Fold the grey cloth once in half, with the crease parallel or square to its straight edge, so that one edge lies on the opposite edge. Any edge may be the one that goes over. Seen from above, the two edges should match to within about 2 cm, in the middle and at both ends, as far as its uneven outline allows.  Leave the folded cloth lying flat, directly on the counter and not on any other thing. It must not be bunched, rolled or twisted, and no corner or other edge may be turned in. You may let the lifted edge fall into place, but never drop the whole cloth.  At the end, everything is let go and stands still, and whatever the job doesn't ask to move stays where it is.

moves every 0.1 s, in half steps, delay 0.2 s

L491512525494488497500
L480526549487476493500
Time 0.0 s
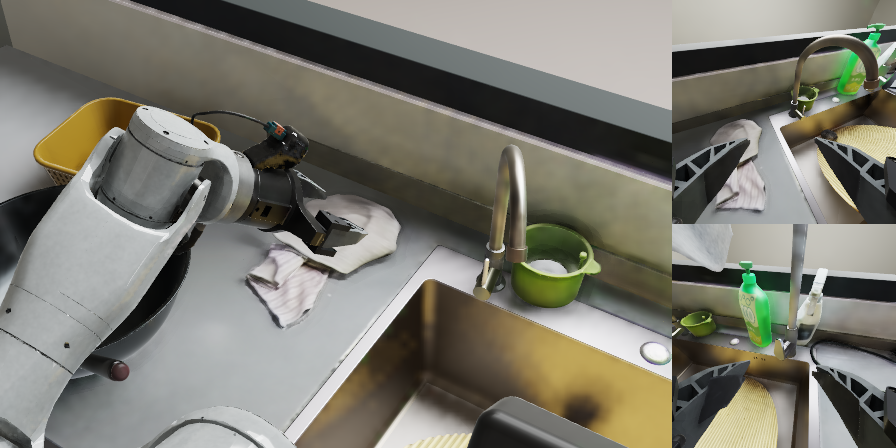C541 R625664372532556576592501460079e620663256 L502665450568558545555501416079e424656356

L478534556485472490494
L480534557486472488494e517510515
L480536557486472488493e514504517
L474542557486472494500
L477542554486472491495
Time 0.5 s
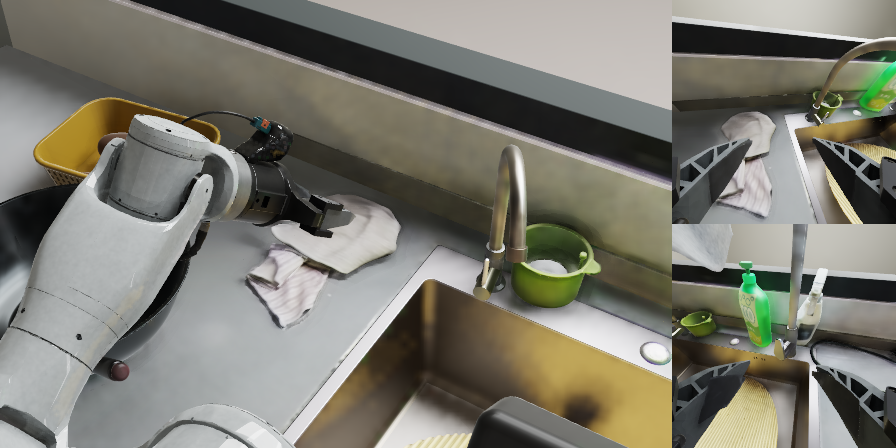C541 R625664372532556576592501460079e620663256 L496673464561558554573487433072e428660359

L480542552486472488500
L489526532490484493500e505494511
L489526532492484494500e498486513
L473540544490476495500
L488534528492484494500
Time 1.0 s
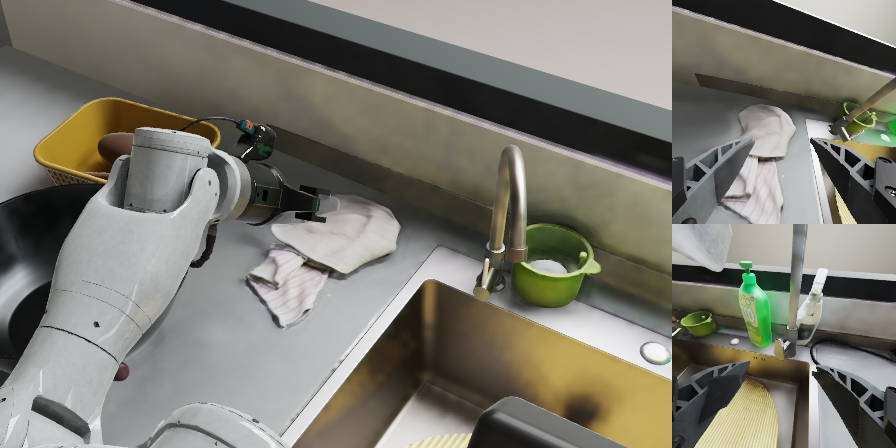C541 R625664372532556576592501460079e620663256 L491681475553560560584476451068e434663363

L489526527492486494493
L485530533492482494493e505488517
L486534532490482493500e499484517
L488522517494492500500
L493516513496494498500
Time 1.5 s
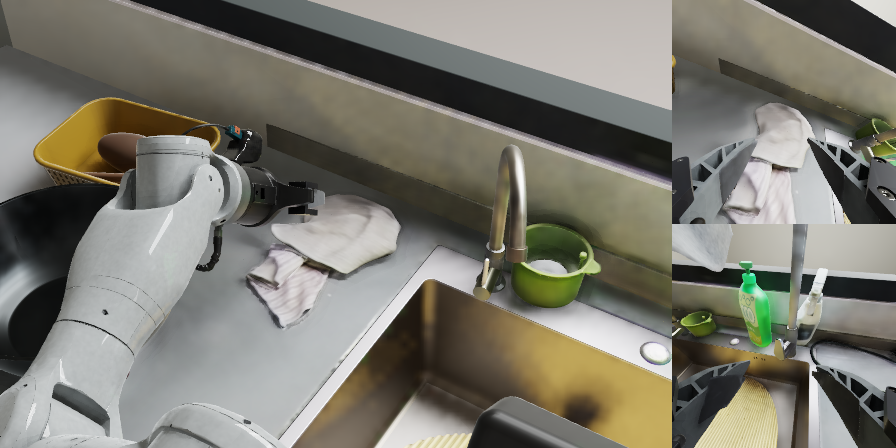C541 R625664372532556576592501460079e620663256 L487690484546562563589467468061e437663367

L491514517497490497500
L492518515496490496500e494482511
L497516511496494496500e486474511
L488514511497494503500
L494512508497494500500
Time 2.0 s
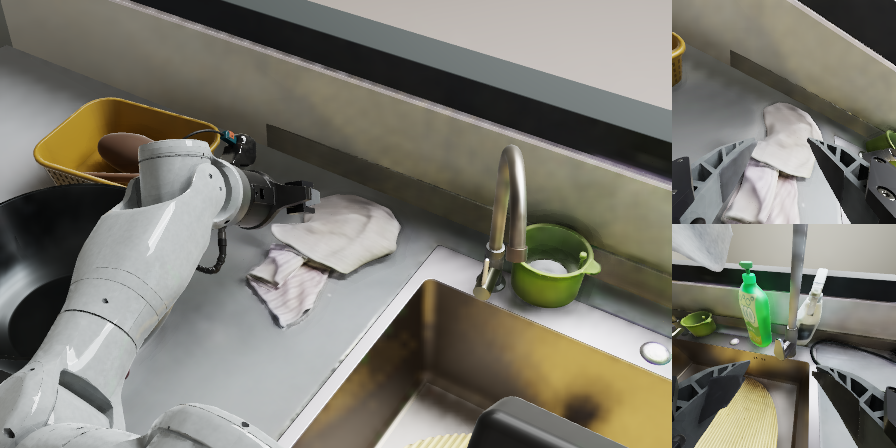C541 R625664372532556576592501460079e620663256 L485693487544563564590464474061e437661369

L497510508497496497500
L495512510496496498500e495482510
L497510508497496500500e493478510
L494506505
hold
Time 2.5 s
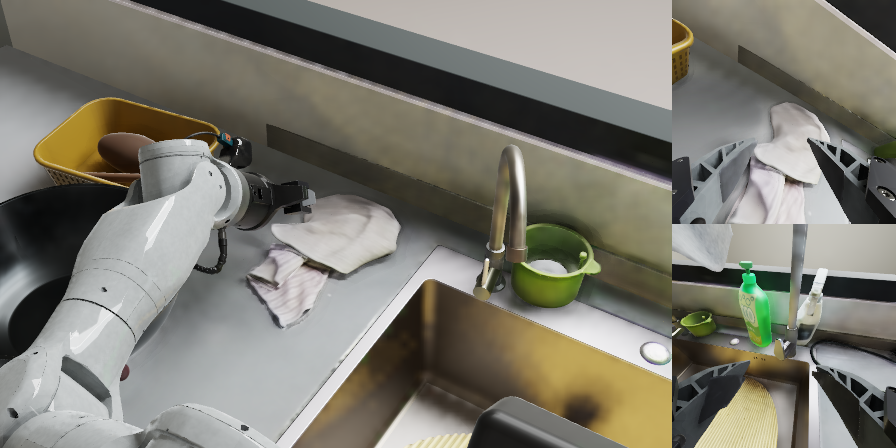C541 R625664372532556576592501460079e620663256 L484696489541564565590462479061e437659370

hold
hold
L497512503500498500500
L497526506
L500522503
L501520501499498499500
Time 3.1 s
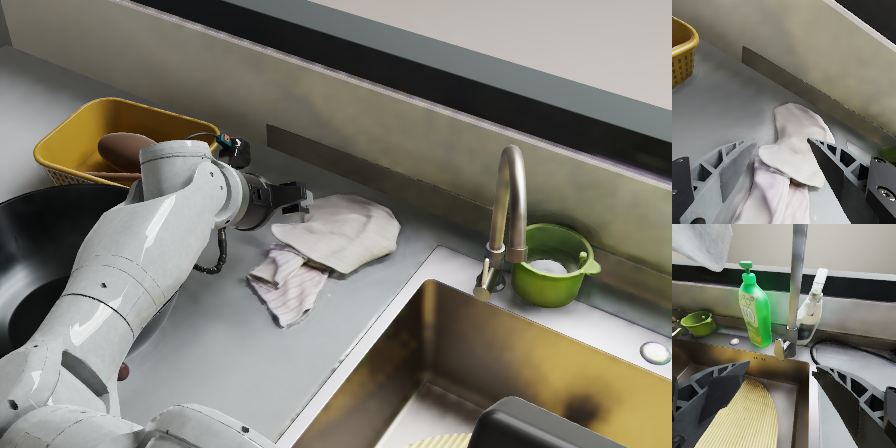C541 R625664372532556576592501460079e620663256 L483698490541564565591463480061e436658371

L500518503e496494501
L501522501e496492501
L497514500
L501510501
L503510503
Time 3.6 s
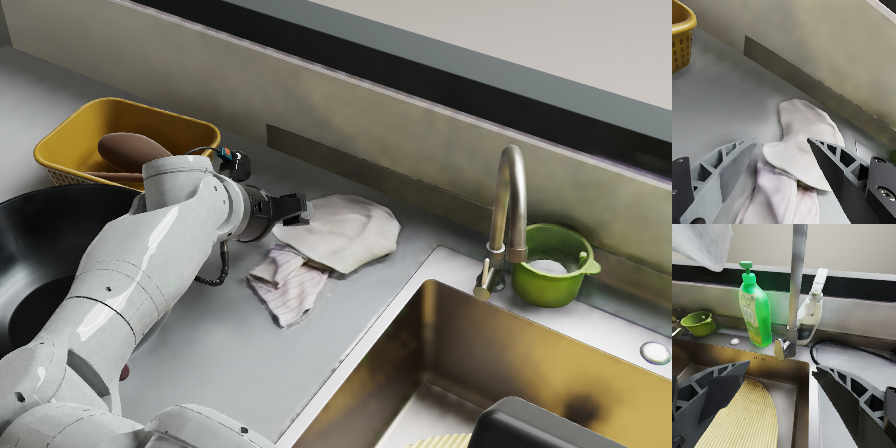C541 R625664372532556576592501460079e620663256 L483703490540564565591462481061e437658371

L503514503
L504516502
L504514502
L504506502500500500460
L503502500500500500460
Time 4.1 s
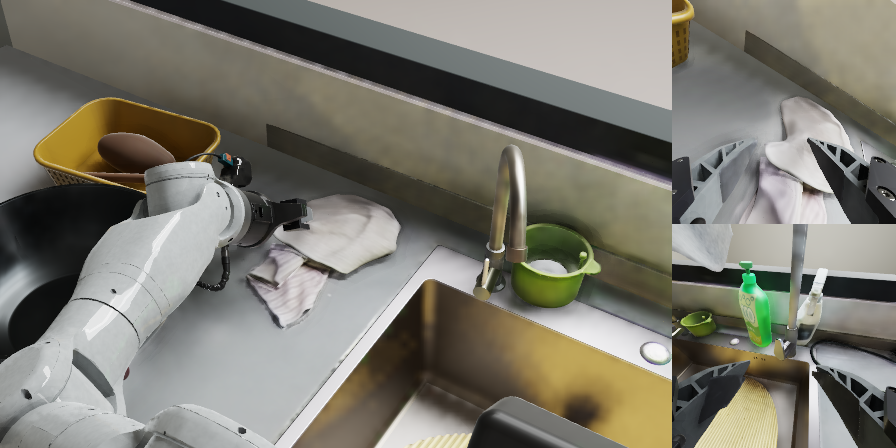C541 R625664372532556576592501460079e620663256 L483705491540564565591462481061e437658372

L503500500500500500460
L503502500500500500473
L501502499500500500483
L501502499500500500484
L501502499500500500485
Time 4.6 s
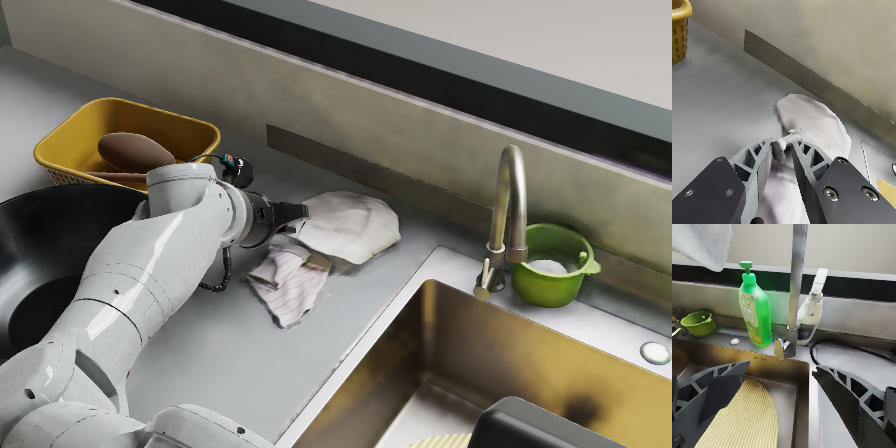C541 R625664372532556576592501460079e620663256 L484705491540564565591462481016e438658372

L500502500500500500485
hold
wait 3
L501490499501500516490
L504478499503500530490
L513468499506502536490
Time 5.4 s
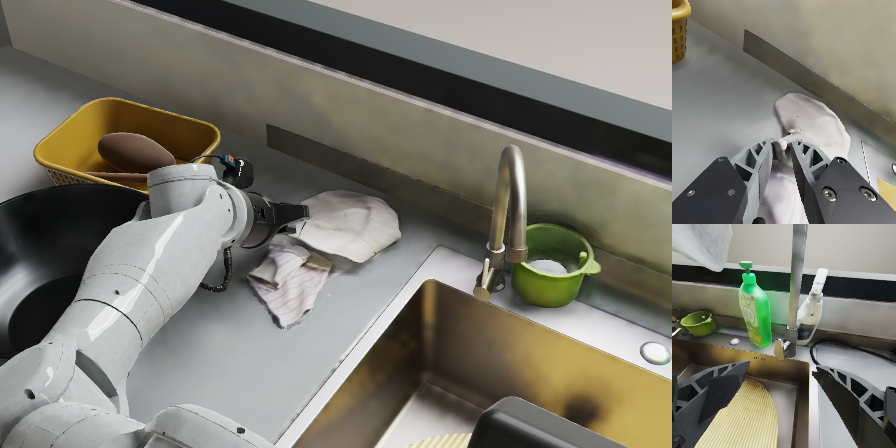C541 R625664372532556576592501460079e620663256 L483706491537566566592466482016e438658373

L514464500506502536490
L518464502506504536490
L524466502506508536490e511480523
L525468501507510534490e509474524
L521470502507510534490
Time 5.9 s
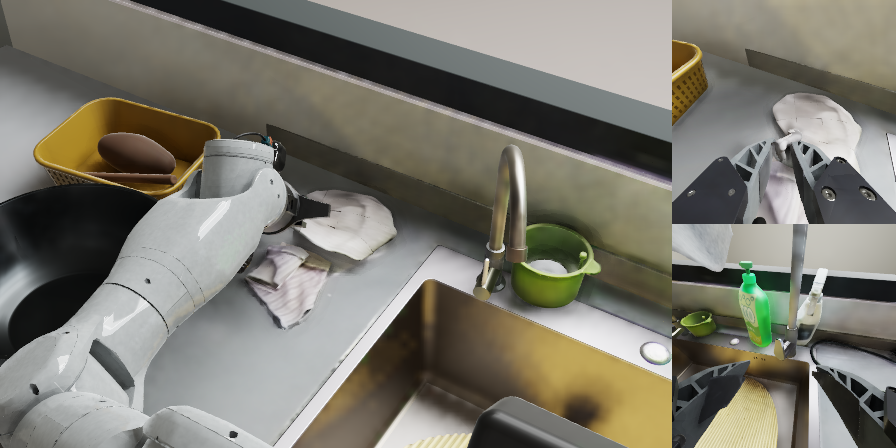C541 R625664372532556576592501460079e620663256 L486700491515572568598499479015e441657376

L524474502507512534490
L530474502507514534490
L530476500509516533490e508474520
L533478500509518530490e504468519
L524480499510518531490
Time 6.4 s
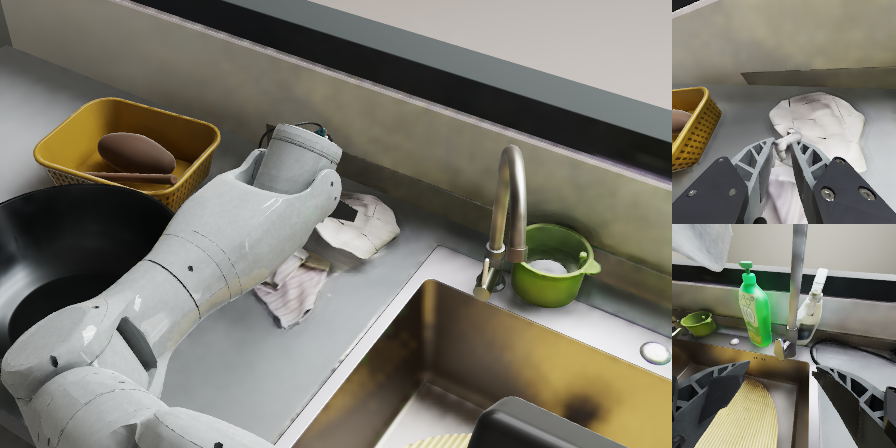C541 R625664372532556576592501460079e620663256 L491694491500570571590531470015e444653380

L527482499510518531490
L528486495510520531490
L533488494512520530490
L531490492513520529490e500476511
L531490492512520527490e500472511
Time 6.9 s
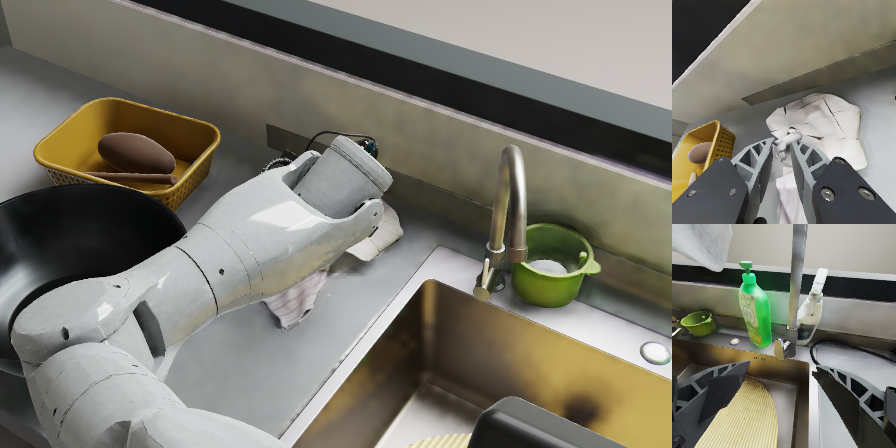C541 R625664372532556576592501460079e620663256 L497691491493561579572558461015e446648383

L526490492513520529490
L527494491513520529490
L526498489510520531490
L526498489508518531490
L527498488508518531490
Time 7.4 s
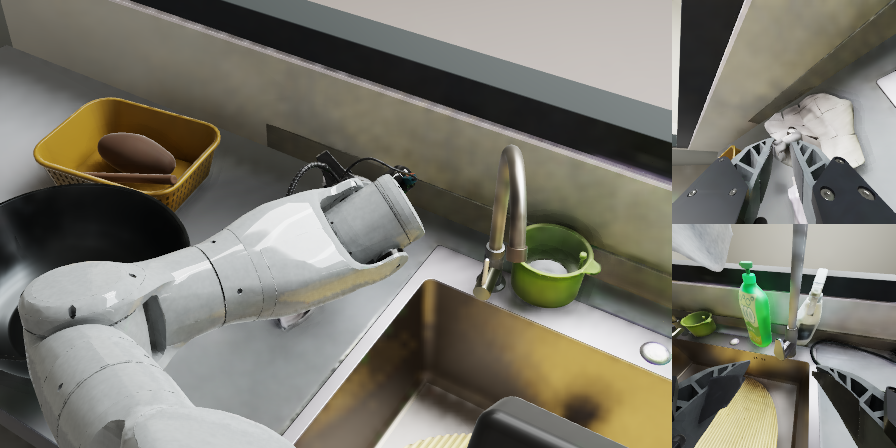C541 R625664372532556576592501460079e620663256 L504689489493550586546579458014e447644386

L529500487508520531490e507474513
L525502485506520530490e507462516
L519500488508518531490
L516500491506518533490
L517502489506518533490
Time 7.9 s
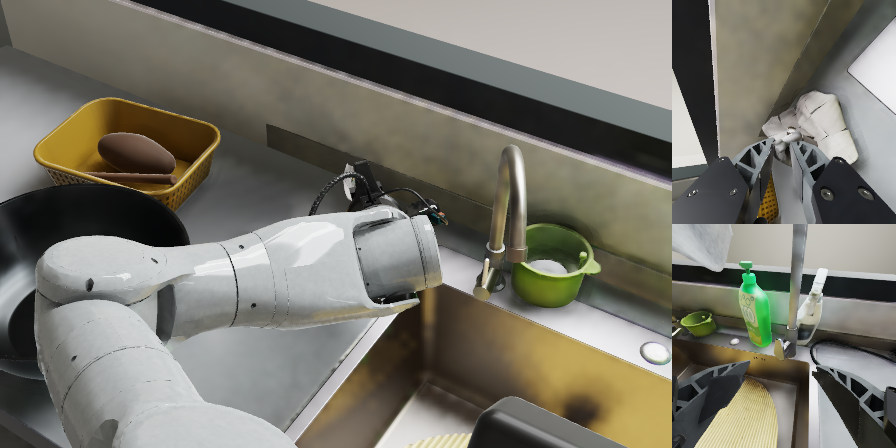C541 R625664372532556576592501460079e620663256 L510690485494542590515590459014e449638389

L517500489507518534490
L516504488507518534490
L514504489509518533490
L513506488509516533490
L512510486509516533490e555448517
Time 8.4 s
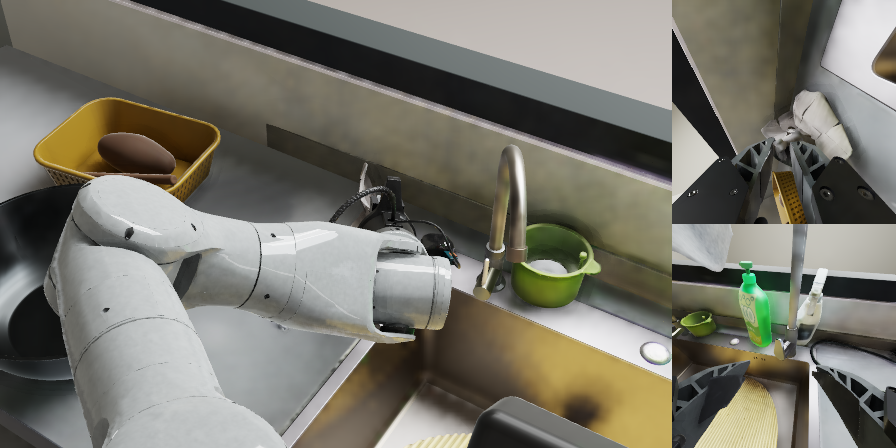C541 R625664372532556576592501460079e620663256 L514692482497535593482592465014e456626393

L510508488510516534490
L506510492510514534490
L506512492509512527490
L503506494509510522490
L499508496508508517490
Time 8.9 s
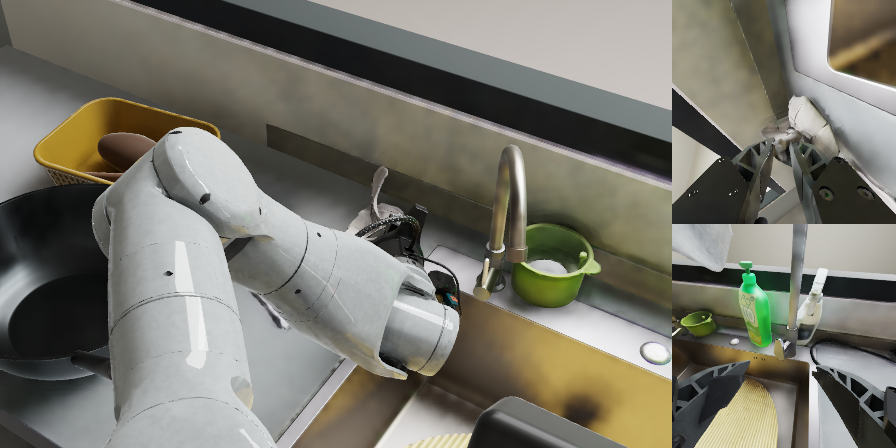C541 R625664372532556576592501460079e620663256 L518695479501527596453585476014e469618396

L503508497508508517490
L502510496508508517490e540496501
L502508496508508514490
L499504499504504507490
hold
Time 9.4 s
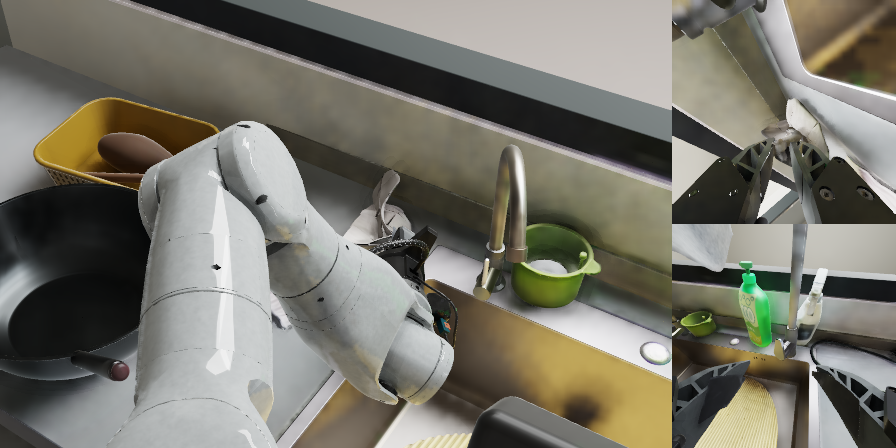C541 R625664372532556576592501460079e620663256 L519697478505521598440579486014e477617397

hold
hold
L499500501500500500535
L499500501500500500535
L500500500500500500526
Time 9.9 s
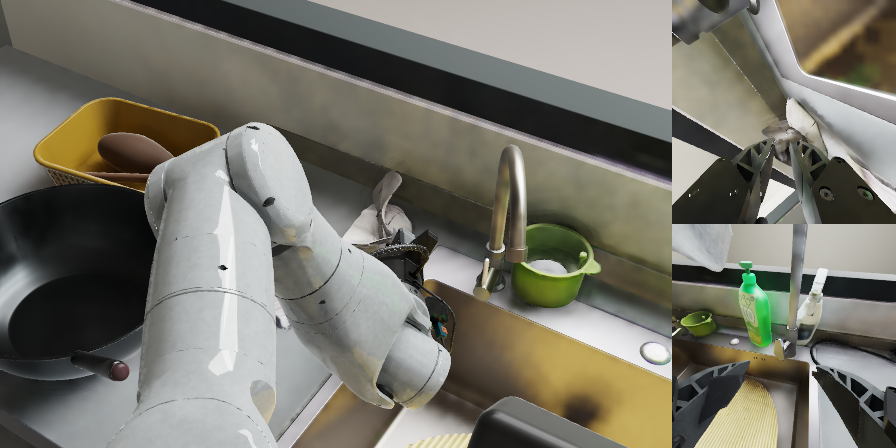C541 R625664372532556576592501460079e620663256 L518697478505520598439578487021e478617397

L500500500500500500507
hold
hold
hold
L499494484500500500508
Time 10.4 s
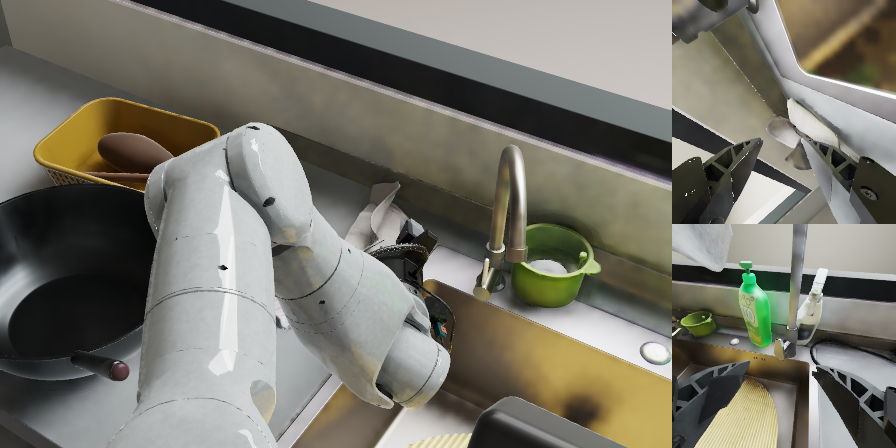C541 R625664372532556576592501460079e620663256 L518697478505520598439578487047e478616397

L500490470500500500508
L503482459500502500509
L500476453500500500505
L500468470484504501500e529416481
L503462489469508502500
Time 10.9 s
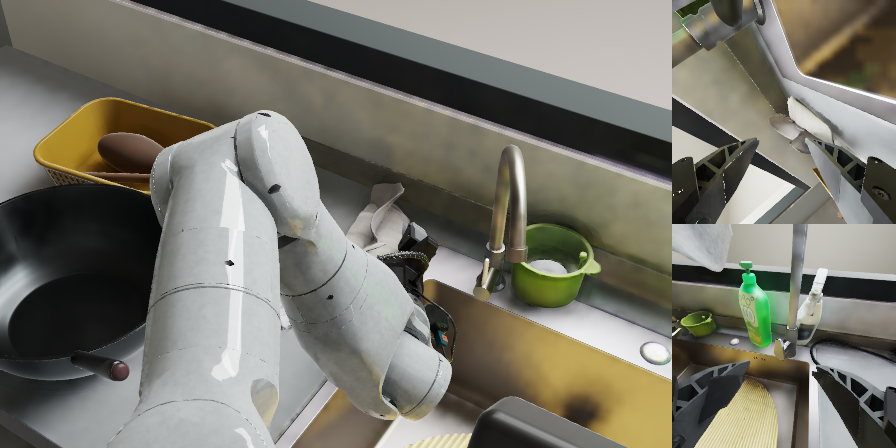C541 R625664372532556576592501460079e620663256 L517694470504521598440579486059e480608395

L500448511469508502493
L497454517467506500493
L494462525467506500483e514418457
L495466535469506502486e508438462
L493472548469506502480
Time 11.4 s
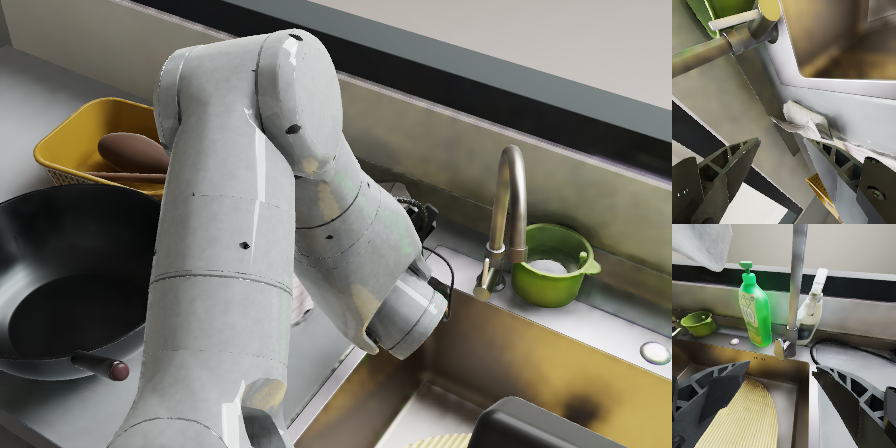C541 R625664372532556576592501460079e620663256 L518689470511551585438570465047e484588388

L494476555467506500486
L492484562470504500480
L495488562473504501486
L496496548482502501492
L493500539489502500486
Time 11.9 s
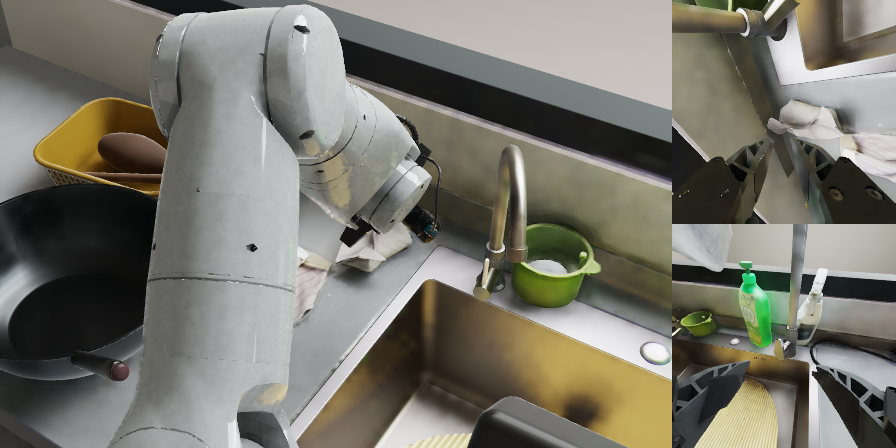C541 R625664372532556576592501460079e620663256 L518686482515575564435556449015e485583385

L496506531489502500487
L498504530489500500500
L502502523492500500500
L501502518493502498500
L501504516494502497500e491522511
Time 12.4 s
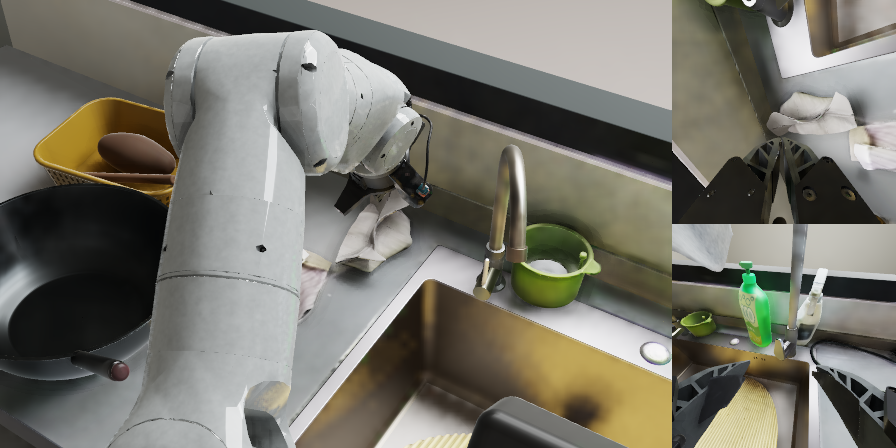C541 R625664372532556576592501460079e620663256 L517686489515582556433550445000e486589389

L498504516496500498500
L501504513494500500500
L502502514494500500500
L501502510
L501502504
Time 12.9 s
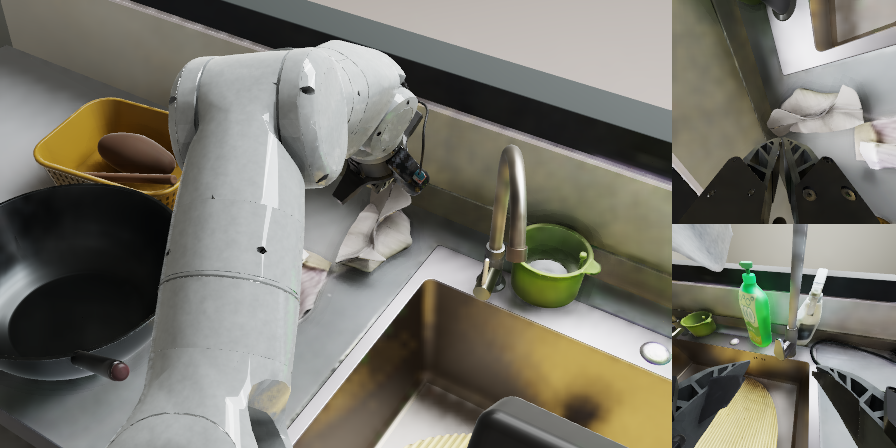C541 R625664372532556576592501460079e620663256 L517687493515585551433547443000e486594391

hold
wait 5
L508526500
L514548500
L516554499
L516542502
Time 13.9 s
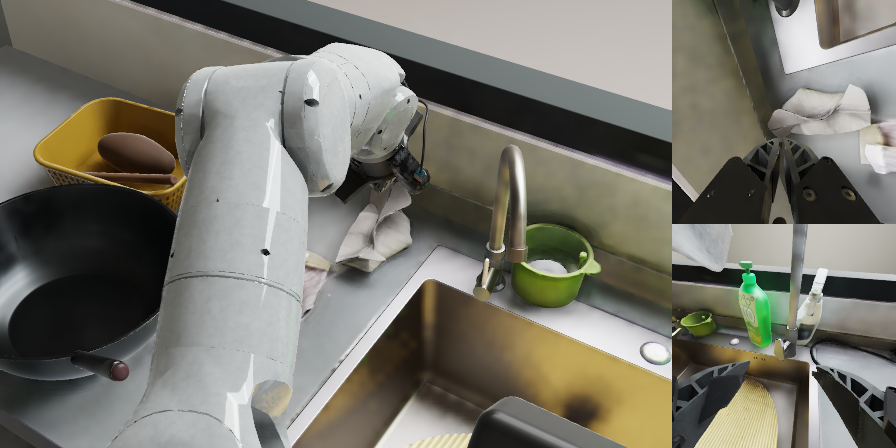C541 R625664372532556576592501460079e620663256 L518692493516585551433547442000e487597393

L510520502
L509518497
L510518496
L510522493
L507516496
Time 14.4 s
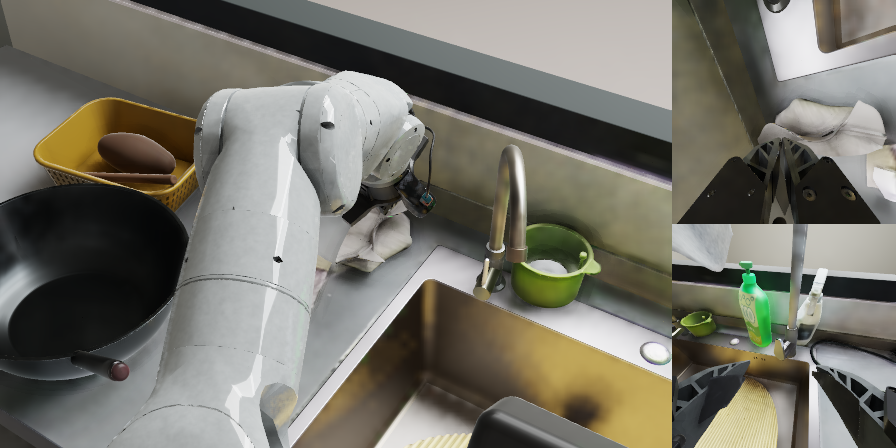C541 R625664372532556576592501460079e620663256 L520699493516585551433547442000e489603394

L507514496
L507512499
L507512499e496510504
L506510497e494508503
L503508497
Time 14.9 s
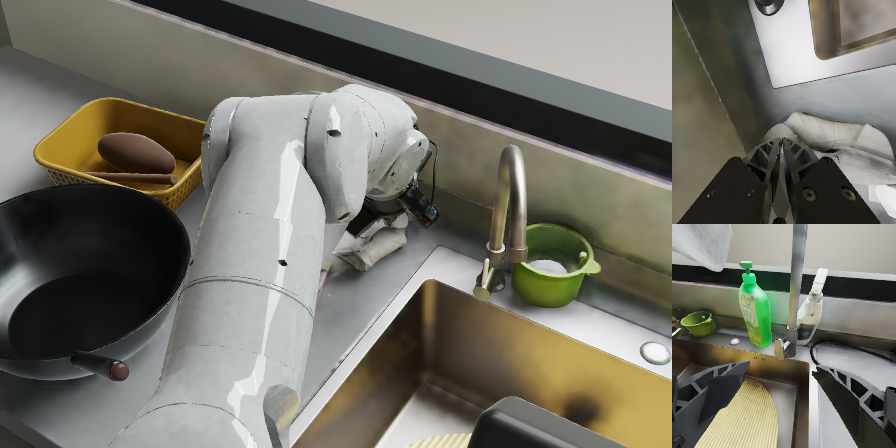C541 R625664372532556576592501460079e620663256 L521702493516585551433547443000e490605395

L503508497
L501506499
hold
hold
hold
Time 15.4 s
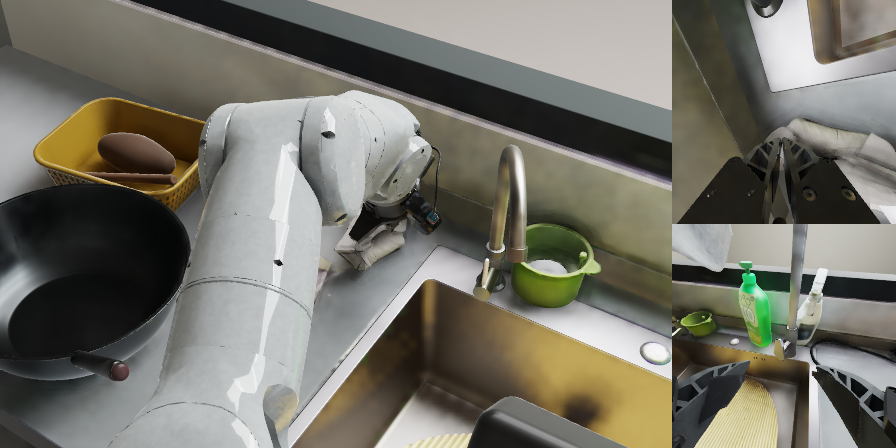C541 R625664372532556576592501460079e620663256 L522704492516585551433547442000e489605395

hold
L500486500
L499472501
L497442503501502501524
L493424504501500501524
L470418512500500500540
L449422515500500500540
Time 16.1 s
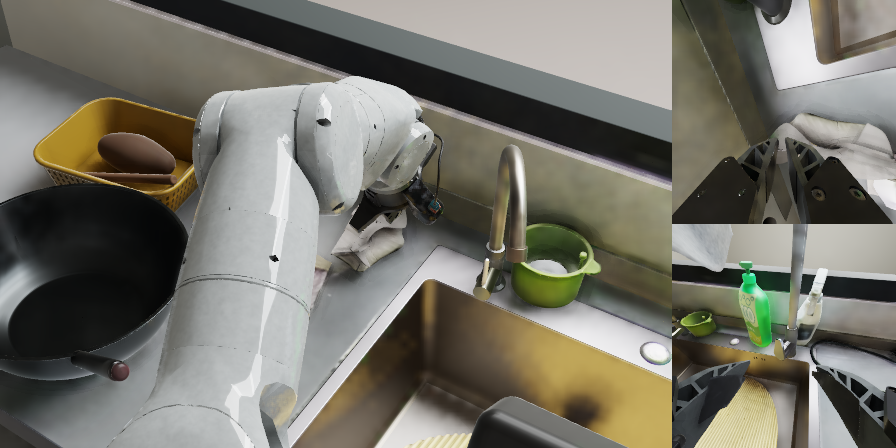C541 R625664372532556576592501460079e620663256 L522695492515585551432547443022e487601394

L447448517501498501540
L469472510501498499526e469492499
L477488505500500500513e473500501
L486488505
L491488505
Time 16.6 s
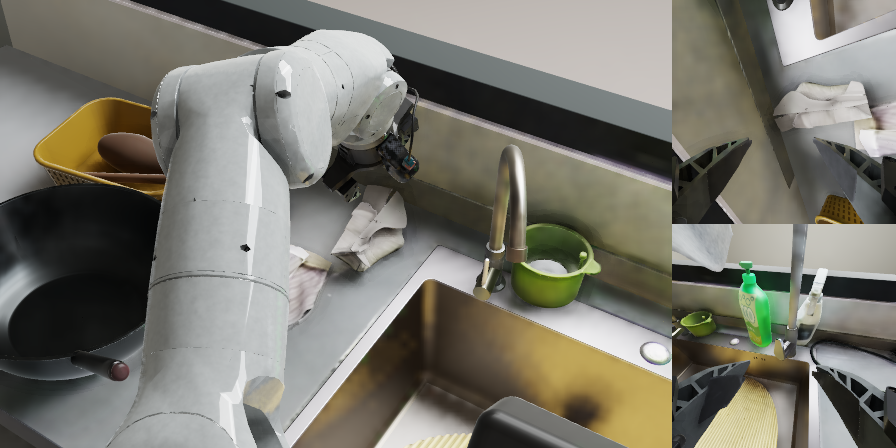C541 R625664372532556576592501460079e620663256 L512684495515585551432546443078e482595392

L487488507
L486488505
L483488505
L486492505
L490494504
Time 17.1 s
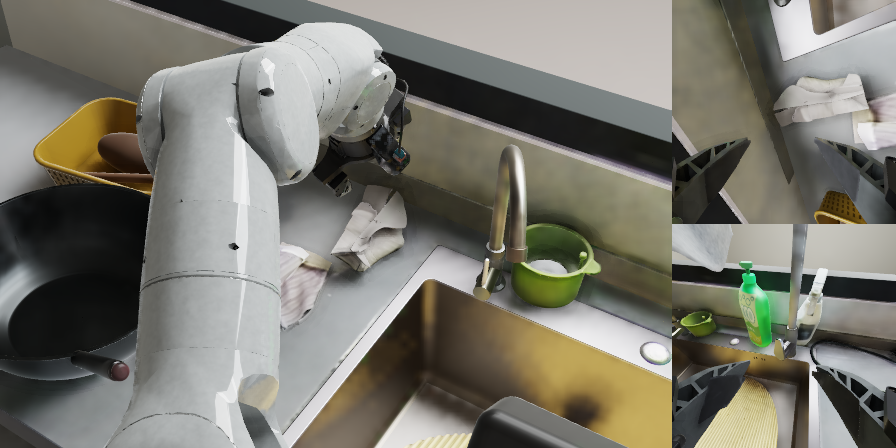C541 R625664372532556576592501460079e620663256 L510682495516585551432547443078e480595392

L493498501
L494498500
L494498500
L496498501
hold
hold
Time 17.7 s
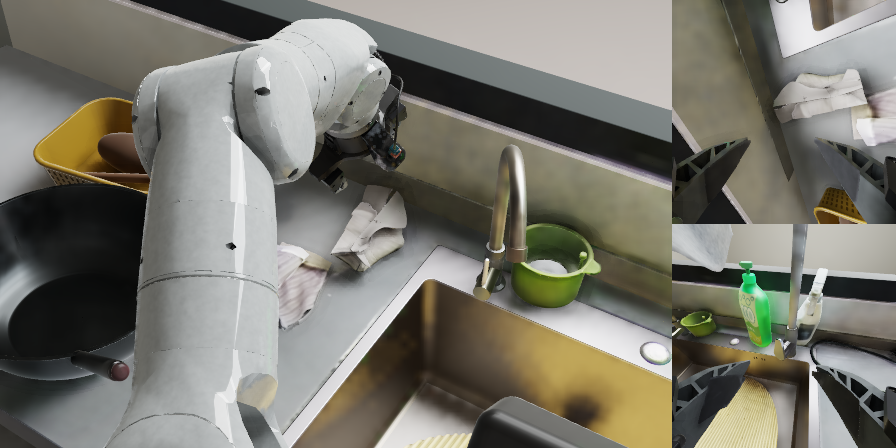C541 R625664372532556576592501460079e620663256 L509681496516585551432547443078e479595392

hold
hold
hold
hold
hold
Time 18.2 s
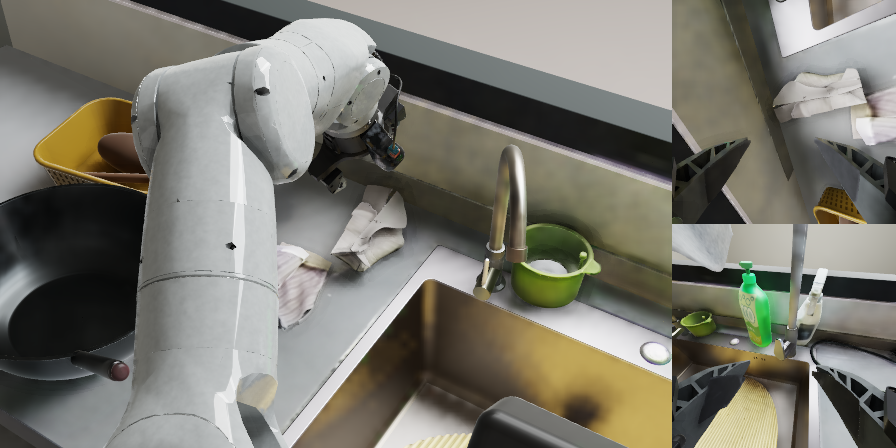C541 R625664372532556576592501460079e620663256 L509681496515585551432547443078e479595392

hold
hold
hold
hold
hold
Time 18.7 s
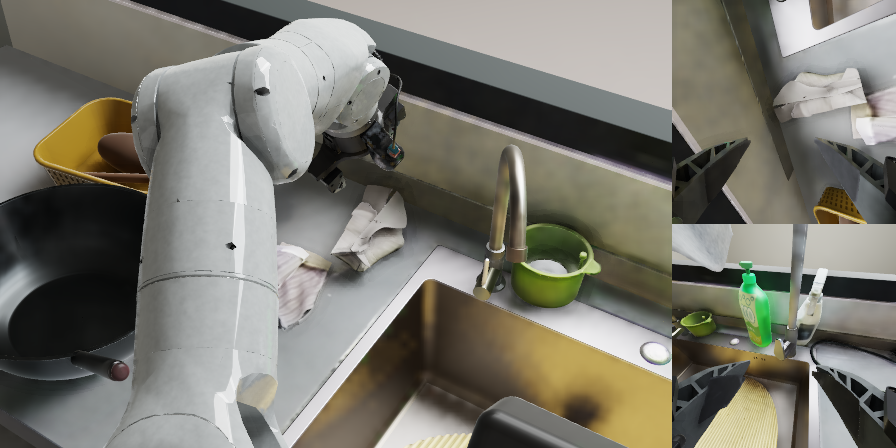C541 R625664372532556576592501460079e620663256 L509681496515585551432547443078e479595392

hold
hold
hold
hold
hold
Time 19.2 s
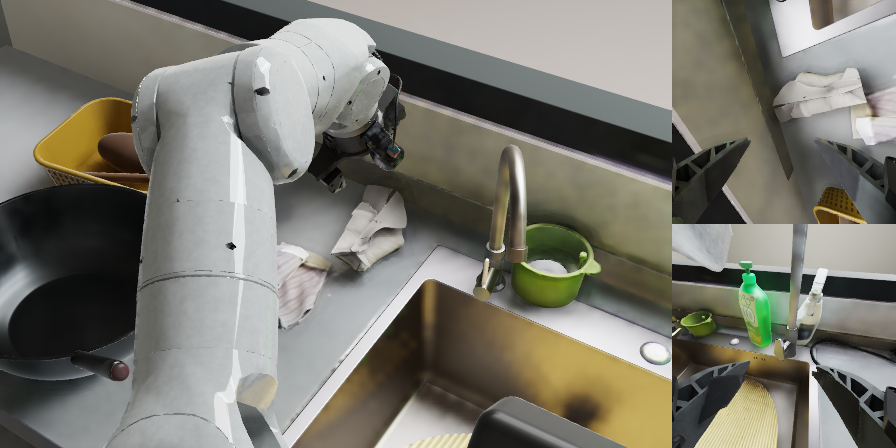C541 R625664372532556576592501460079e620663256 L509681496515585551432547443078e479595392

done
